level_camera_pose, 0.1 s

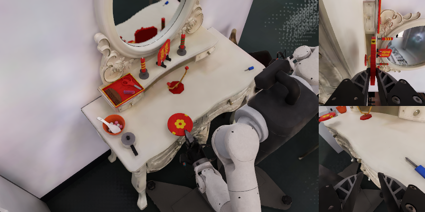R 541 1186 889, -77 64 -10, 4 20 98, 33. L 128 1164 567, -35 0 94, 0 -100 0, 9. Camera 1357, 0 85 52, 100 0 0
R635796472423564490504520598033 L532791392465500594500400500009

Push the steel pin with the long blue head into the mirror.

R637794490440578481475505597034 L532791392465500594500400500000
